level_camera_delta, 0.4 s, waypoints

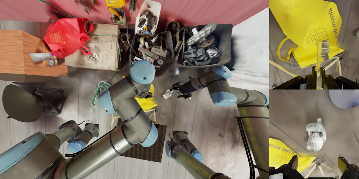R 312 643 -96, -38 79 -48, 77 -1 -63, 82. L 26 509 -101, 4 90 -43, 99 -8 -8, 10. Camera 767, -3 100 -9, 100 3 0

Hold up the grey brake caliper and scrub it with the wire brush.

R501502501500497501499 L497498499500501500491
